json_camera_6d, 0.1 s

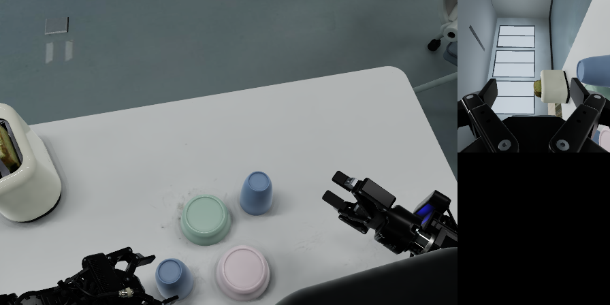R 184 59 767, -79 -54 28, 0 47 88, 87. L -122 239 790, 62 0 79, 54 72 -43, 87. Camera 914, 0 -47 -88
{"right": {"position": [0.184, 0.059, 0.767], "rotation": [0.609, -0.701, 0.371, 0.000, 0.468, 0.884], "gripper": 0.087}, "left": {"position": [-0.122, 0.239, 0.790], "rotation": [0.567, -0.691, -0.448, 0.545, 0.723, -0.425], "gripper": 0.087}}

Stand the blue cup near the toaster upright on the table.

{"right": {"position": [0.185, 0.059, 0.767], "rotation": [0.610, -0.701, 0.371, 0.000, 0.468, 0.884], "gripper": 0.087}, "left": {"position": [-0.129, 0.213, 0.764], "rotation": [0.558, -0.693, -0.456, 0.561, 0.720, -0.408], "gripper": 0.087}}
